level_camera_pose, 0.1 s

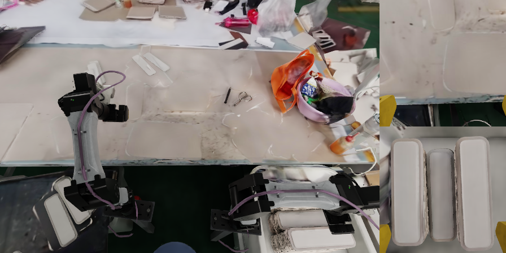R 509 724 141, 44 90 1, 3 0 -100, 94. L -290 631 471, 1 86 51, 100 0 -1, 94. Camera 923, 2 83 55, 100 -3 0
R627681285544590501503500400094 L427658368501586551600500499094

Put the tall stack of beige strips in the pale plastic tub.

done
